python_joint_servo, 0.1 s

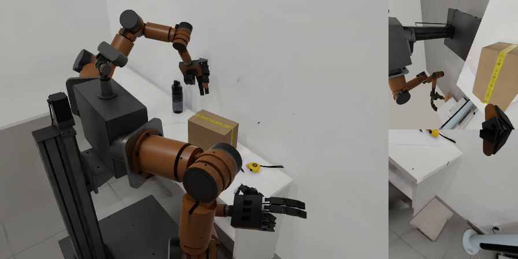R joints 85 -99 54 69 -105 -126 -43, 336 -542 194, 78 2 -63, -2 100 1, 150, tips -94 -46 167, -184 -207 115, -161 -231 111, -37 -90 43, -19 -109 35. L joints -54 65 -129 74 -111 -75 78, 588 275 322, -30 -77 -57, 2 59 -81, 151, tips -94 46 167, -183 208 115, -159 231 112, -37 90 42, -18 109 36. Camera -448 -1066 1190, 49 67 -56, 81 -59 0
right.servo_j([1.482, -1.720, 0.951, 1.211, -1.829, -2.194, -0.758])
right.gripper.move(0.150)
right.move_thumb(-0.094, -0.046, 0.167)
right.move_index(-0.184, -0.207, 0.115)
right.move_middle(-0.161, -0.231, 0.111)
right.move_ring(-0.037, -0.090, 0.043)
right.move_little(-0.019, -0.109, 0.035)
left.servo_j([-0.939, 1.143, -2.254, 1.285, -1.939, -1.311, 1.363])
left.gripper.move(0.151)
left.move_thumb(-0.094, 0.046, 0.167)
left.move_index(-0.183, 0.208, 0.115)
left.move_middle(-0.159, 0.231, 0.112)
left.move_ring(-0.037, 0.090, 0.042)
left.move_little(-0.018, 0.109, 0.036)

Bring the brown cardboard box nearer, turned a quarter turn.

right.move_index(-0.184, -0.206, 0.116)
right.move_ring(-0.038, -0.091, 0.042)
right.move_little(-0.019, -0.109, 0.034)
left.servo_j([-0.911, 1.323, -2.220, 1.247, -1.941, -1.239, 1.509])
left.move_index(-0.183, 0.207, 0.115)
left.move_middle(-0.159, 0.231, 0.111)
left.move_ring(-0.037, 0.091, 0.042)
